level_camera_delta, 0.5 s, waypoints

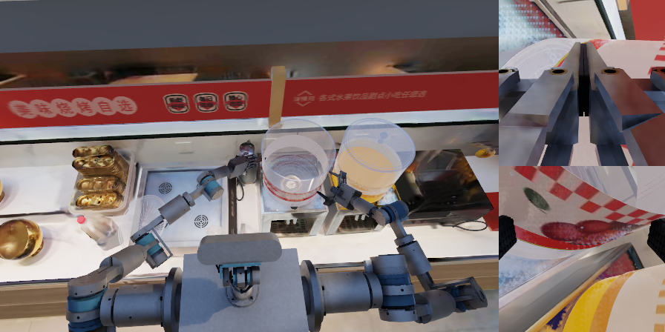R 328 1168 718, -36 55 75, 43 -62 66, 93. L 61 1171 849, 67 44 60, 36 -90 25, 0. Camera 1613, 0 82 57, 100 0 0

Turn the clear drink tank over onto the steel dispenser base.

R498505500502499500500 L503504499502501499500
